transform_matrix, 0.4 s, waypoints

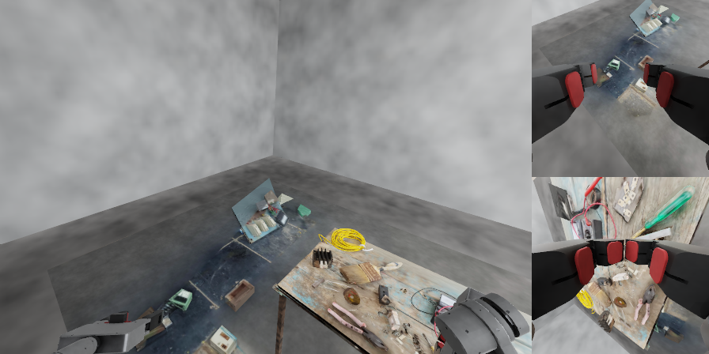R 563 -569 97, 40 -36 -84, -63 56 -54, 2. L 702 437 -8, 74 4 -67, 2 -100 -3, 106. Base. Camera 121 1 824, 92 -2 -40, 0 -100 3
right matrix: -0.663 -0.630 0.405 0.563 -0.748 0.558 -0.358 -0.569 0.000 -0.540 -0.841 0.097; gripper: 0.002
left matrix: 0.674 0.024 0.738 0.702 -0.008 -0.999 0.039 0.437 0.738 -0.032 -0.674 -0.008; gripper: 0.106
base: 0.000 0.000 0.000

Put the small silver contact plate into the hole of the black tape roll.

right matrix: -0.633 -0.732 0.252 0.597 -0.774 0.596 -0.213 -0.701 0.005 -0.330 -0.944 0.094; gripper: 0.001
left matrix: 0.674 0.023 0.739 0.702 -0.009 -0.999 0.039 0.437 0.739 -0.032 -0.673 -0.008
